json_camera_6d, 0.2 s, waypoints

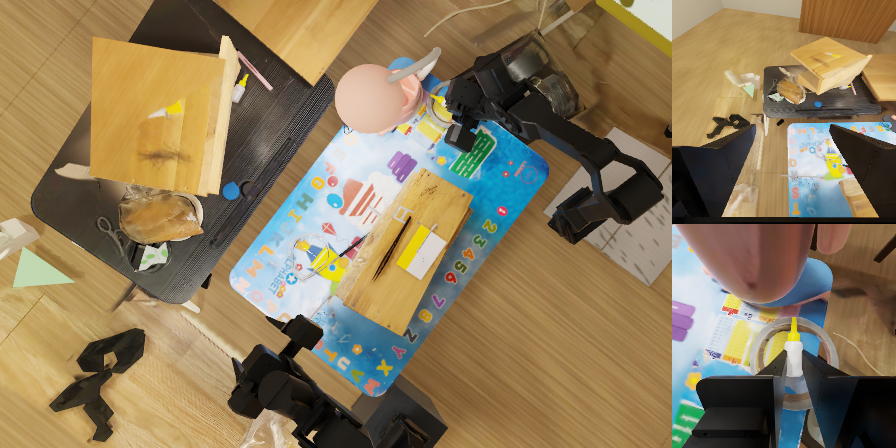R 241 -249 1475, -49 -18 85, 37 -93 2, 13. L -138 199 1197, -59 -47 66, 63 -78 1, 86. Camera 1485, 0 -4 -100
{"right": {"position": [0.241, -0.249, 1.475], "rotation": [-0.789, -0.328, -0.520, 0.372, -0.928, 0.022], "gripper": 0.013}, "left": {"position": [-0.138, 0.199, 1.197], "rotation": [-0.508, -0.419, -0.752, 0.629, -0.777, 0.008], "gripper": 0.086}}

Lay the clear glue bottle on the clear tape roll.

{"right": {"position": [0.240, -0.250, 1.475], "rotation": [-0.790, -0.333, -0.515, 0.377, -0.926, 0.019], "gripper": 0.008}, "left": {"position": [-0.138, 0.199, 1.197], "rotation": [-0.508, -0.419, -0.753, 0.629, -0.777, 0.008], "gripper": 0.086}}
